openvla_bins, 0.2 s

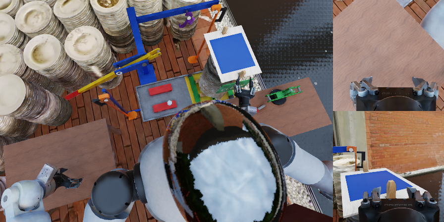R 406 -173 955, 18 -90 39, 98 18 -4, 58. L -435 299 872, 6 11 99, 89 44 -10, 89. Camera 1474, 0 -23 -97

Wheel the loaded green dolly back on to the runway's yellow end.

126 134 124 128 128 128 142 128 128 128 128 128 128 217
